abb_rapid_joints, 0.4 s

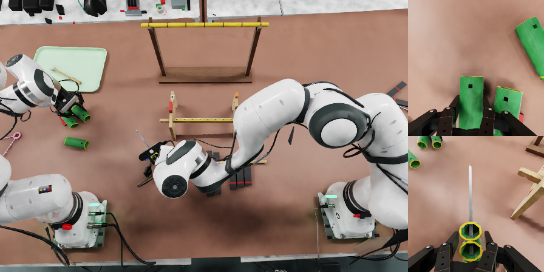R joints 44 54 47 -93 -89 127 100, 178 213 82, 46 30 -83, 57 -82 1, 49. L joints 11 19 1 -140 -18 150 156, 437 600 19, -10 -18 -98, -78 63 -4, 40. Camera -90 16 1039, 36 1 -93, -3 -100 -2
T_ROB_R: MoveAbsJ [43.6,54.1,47.2,-93.4,-89.3,127.4,99.9], vmax, fine, tool0;
T_ROB_R: g_MoveTo 49.0;
T_ROB_L: MoveAbsJ [10.7,18.6,0.7,-139.9,-17.8,150.1,156.0], vmax, fine, tool0;
T_ROB_L: g_MoveTo 40.0;

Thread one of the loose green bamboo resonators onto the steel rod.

T_ROB_R: MoveAbsJ [42.1,55.1,48.2,-93.4,-87.5,129.1,98.1], vmax, fine, tool0;
T_ROB_R: g_MoveTo 49.1;
T_ROB_L: g_MoveTo 0.0;
